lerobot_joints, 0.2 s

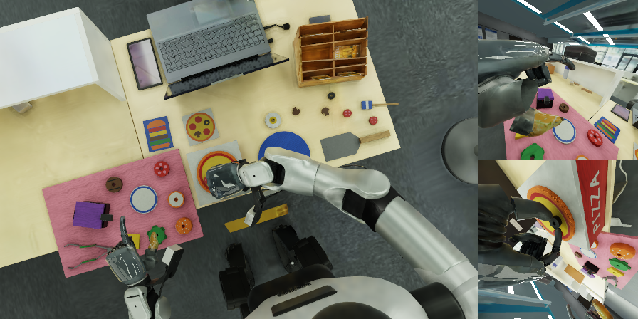R joints -63 8 80 -44 69 0 -31, 363 87 113, 23 15 -96, -15 98 12, 20, tips 28 112 124, 18 138 134, 2 107 74, -20 110 78, -39 109 74. L joints 15 25 -7 -105 -47 30 3, 324 338 190, 69 -27 -67, -70 -47 -53, 96, tips 56 -84 126, 70 -188 119, 28 -105 68, 7 -114 72, -12 -119 68. Camera 348 44 1263, 6 -2 -100, -34 -94 0
{"right_j1.pos": -62.7, "right_j2.pos": 8.2, "right_j3.pos": 80.0, "right_j4.pos": -44.4, "right_j5.pos": 68.7, "right_j6.pos": -0.1, "right_j7.pos": -31.2, "right_grip.pos": 21, "right_thumb_x.pos": 28.3, "right_thumb_y.pos": 112.2, "right_thumb_z.pos": 123.9, "right_index_x.pos": 18.0, "right_index_y.pos": 138.5, "right_index_z.pos": 133.8, "right_middle_x.pos": 2.0, "right_middle_y.pos": 107.1, "right_middle_z.pos": 74.2, "right_ring_x.pos": -19.5, "right_ring_y.pos": 110.1, "right_ring_z.pos": 77.7, "right_little_x.pos": -39.5, "right_little_y.pos": 108.7, "right_little_z.pos": 74.3, "left_j1.pos": 15.0, "left_j2.pos": 24.6, "left_j3.pos": -6.8, "left_j4.pos": -105.0, "left_j5.pos": -46.7, "left_j6.pos": 30.2, "left_j7.pos": 3.4, "left_grip.pos": 100, "left_thumb_x.pos": 55.7, "left_thumb_y.pos": -83.6, "left_thumb_z.pos": 126.3, "left_index_x.pos": 70.4, "left_index_y.pos": -187.9, "left_index_z.pos": 119.2, "left_middle_x.pos": 28.4, "left_middle_y.pos": -105.1, "left_middle_z.pos": 67.5, "left_ring_x.pos": 7.3, "left_ring_y.pos": -114.2, "left_ring_z.pos": 72.0, "left_little_x.pos": -12.4, "left_little_y.pos": -119.3, "left_little_z.pos": 68.1}

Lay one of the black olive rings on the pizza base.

{"right_j1.pos": -62.7, "right_j2.pos": 8.1, "right_j3.pos": 80.0, "right_j4.pos": -45.1, "right_j5.pos": 68.7, "right_j6.pos": 0.5, "right_j7.pos": -31.0, "right_grip.pos": 43, "right_thumb_x.pos": 27.4, "right_thumb_y.pos": 109.7, "right_thumb_z.pos": 125.5, "right_index_x.pos": 18.1, "right_index_y.pos": 142.3, "right_index_z.pos": 135.1, "right_middle_x.pos": 2.0, "right_middle_y.pos": 107.1, "right_middle_z.pos": 74.2, "right_ring_x.pos": -19.5, "right_ring_y.pos": 110.1, "right_ring_z.pos": 77.7, "right_little_x.pos": -39.5, "right_little_y.pos": 108.7, "right_little_z.pos": 74.3, "left_j1.pos": 15.0, "left_j2.pos": 24.6, "left_j3.pos": -6.8, "left_j4.pos": -105.0, "left_j5.pos": -46.7, "left_j6.pos": 30.2, "left_j7.pos": 3.4, "left_grip.pos": 100, "left_thumb_x.pos": 55.7, "left_thumb_y.pos": -83.6, "left_thumb_z.pos": 126.3, "left_index_x.pos": 70.4, "left_index_y.pos": -187.9, "left_index_z.pos": 119.2, "left_middle_x.pos": 28.4, "left_middle_y.pos": -105.1, "left_middle_z.pos": 67.5, "left_ring_x.pos": 7.3, "left_ring_y.pos": -114.2, "left_ring_z.pos": 72.0, "left_little_x.pos": -12.4, "left_little_y.pos": -119.4, "left_little_z.pos": 68.1}
